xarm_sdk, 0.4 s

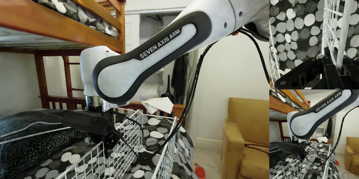R 456 410 254, -1 -4 -100, 82 57 -3, 8. Camera 69 523 562, 84 -49 -21, -50 -86 1
arm.set_servo_cartesian([456.2, 410.1, 254.2, -178.4, 1.5, 124.5])
arm.set_gripper_position(78)

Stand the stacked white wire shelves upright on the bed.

arm.set_servo_cartesian([446.8, 416.9, 279.0, -178.4, 0.4, 125.5])
arm.set_gripper_position(3)
